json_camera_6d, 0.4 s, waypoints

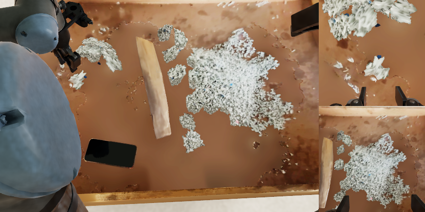R 280 -137 459, -6 -3 100, 100 -6 6, 88. L -283 -129 799, -4 47 88, 78 57 -26, 45. Camera 767, 3 -46 -89
{"right": {"position": [0.280, -0.137, 0.459], "rotation": [-0.060, -0.998, -0.031, 0.997, -0.061, 0.056], "gripper": 0.088}, "left": {"position": [-0.283, -0.129, 0.799], "rotation": [0.625, -0.679, 0.385, 0.780, 0.567, -0.264], "gripper": 0.045}}

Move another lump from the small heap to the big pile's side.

{"right": {"position": [0.280, -0.137, 0.459], "rotation": [-0.060, -0.998, -0.031, 0.997, -0.061, 0.056], "gripper": 0.088}, "left": {"position": [-0.276, -0.105, 0.877], "rotation": [0.619, -0.683, 0.387, 0.784, 0.563, -0.262], "gripper": 0.070}}
